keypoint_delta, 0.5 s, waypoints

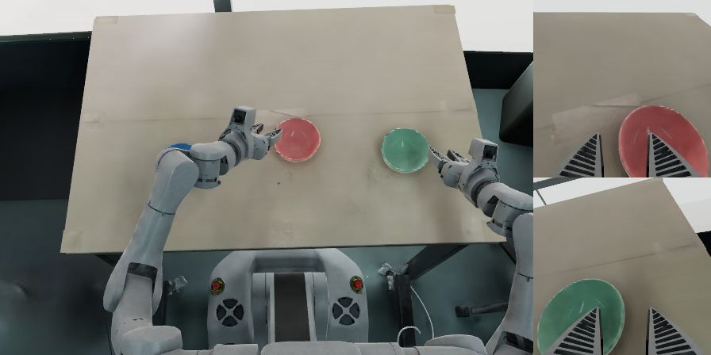R 436 1146 538, -10 69 71, 98 21 -6, 49. L -14 1146 611, 39 69 61, 91 -20 -37, 49. Camera 1252, -2 92 38, 100 2 0

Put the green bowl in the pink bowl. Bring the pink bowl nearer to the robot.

R493550528504502500495501500 L516553517504498498496500501
